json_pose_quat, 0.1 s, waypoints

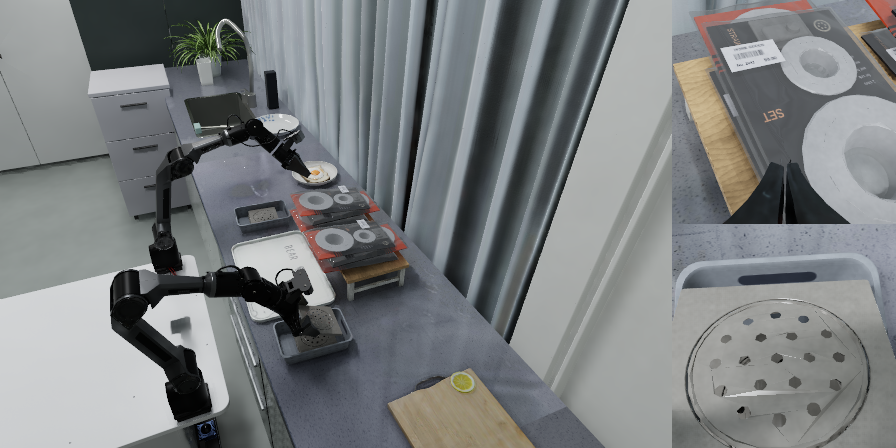R 321 -301 101, 64 -5 -77, -7 -100 0, 100. L 494 194 232, 62 -49 -62, -44 -86 25, 0. Camera 84 -1063 977, 31 75 -59, 92 -38 0
{"right": {"position": [0.321, -0.301, 0.101], "rotation": [0.011, 0.940, -0.035, 0.339], "gripper": 0.100}, "left": {"position": [0.494, 0.194, 0.232], "rotation": [0.209, 0.885, -0.155, 0.385], "gripper": 0.000}}

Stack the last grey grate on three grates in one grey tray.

{"right": {"position": [0.313, -0.300, 0.087], "rotation": [0.014, 0.932, -0.030, 0.360], "gripper": 0.086}, "left": {"position": [0.494, 0.195, 0.231], "rotation": [0.206, 0.885, -0.156, 0.388]}}
